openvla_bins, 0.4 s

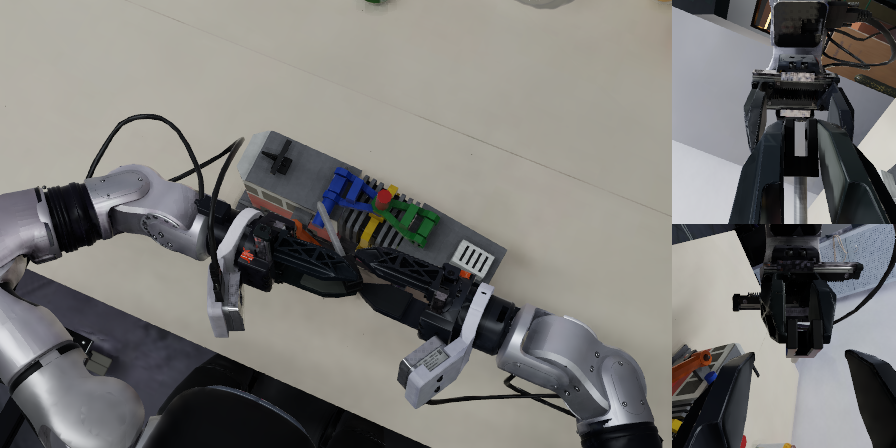R 28 45 664, -90 -35 26, -1 -59 -80, 51. L 8 51 658, 90 35 -25, -1 60 80, 17. Camera 946, 0 -25 -97

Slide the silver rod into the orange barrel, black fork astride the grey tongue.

149 136 126 112 136 135 159 128 128 128 128 128 128 0
